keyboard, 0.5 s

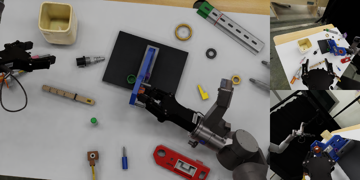R 23 961 189, -86 -18 48, 23 70 67, 28. L -218 916 277, 60 70 40, 77 -35 -54, 70. Camera 1087, 0 98 20, 100 0 0

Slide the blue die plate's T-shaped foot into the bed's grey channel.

R> d5 w14 x28
